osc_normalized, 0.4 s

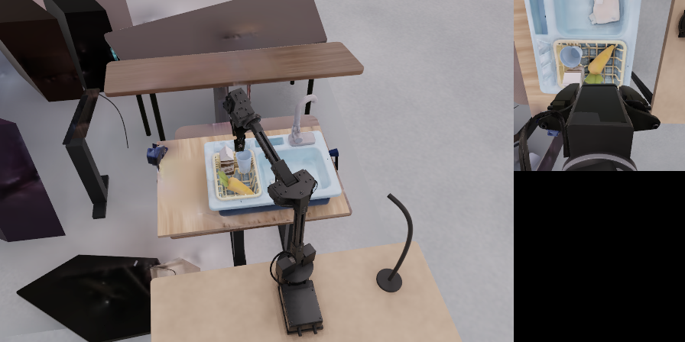R 287 111 268, 3 1 -100, -100 0 -3, 50. Camera -542 200 1146, 63 -11 -77, -16 -99 1

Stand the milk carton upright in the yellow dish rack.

[-0.003, 0.004, -0.002, -0.001, 0.004, -0.001, -1.00]
